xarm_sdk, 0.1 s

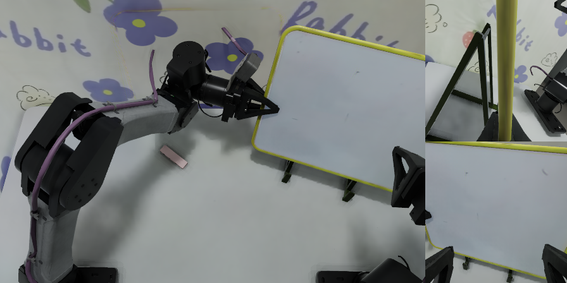R 184 -283 333, 86 -1 -51, -3 -100 -4, 73. L 337 -108 186, -31 -95 0, -85 28 45, 4. Camera 53 -2 715, 37 2 -93, 1 -100 -2
right.set_servo_cartesian([184.3, -282.5, 332.5, -175.4, -59.5, -5.9])
right.set_gripper_position(690)
left.set_servo_cartesian([336.7, -108.3, 186.4, 89.9, -63.5, -18.1])
left.set_gripper_position(42)

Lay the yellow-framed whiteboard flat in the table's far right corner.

right.set_servo_cartesian([184.3, -282.6, 332.5, -175.4, -59.5, -6.0])
right.set_gripper_position(683)
left.set_servo_cartesian([314.1, -89.8, 208.6, 93.5, -60.0, -18.4])
left.set_gripper_position(0)
